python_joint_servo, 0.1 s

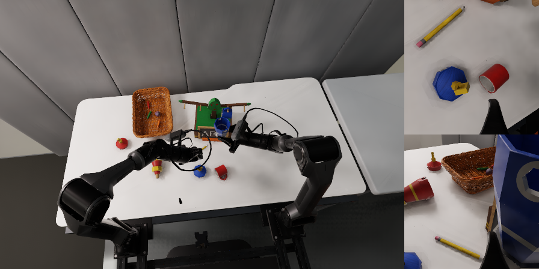R joints 5 108 -38 -65 -55 23, 354 -92 151, 47 81 -34, 86 -50 0, 43. L joints -35 88 -51 -37 30 -5, 251 27 165, 16 -57 -81, -7 -82 57, 39. Camera -80 21 982, 47 -3 -88, -9 -100 -1
right.servo_j([0.083, 1.882, -0.666, -1.141, -0.959, 0.399])
right.gripper.move(0.043)
left.servo_j([-0.612, 1.529, -0.887, -0.651, 0.531, -0.091])
left.gripper.move(0.039)

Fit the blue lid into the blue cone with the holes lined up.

right.servo_j([0.075, 1.882, -0.661, -1.142, -0.956, 0.390])
right.gripper.move(0.030)
left.servo_j([-0.618, 1.584, -0.836, -0.710, 0.441, 0.444])
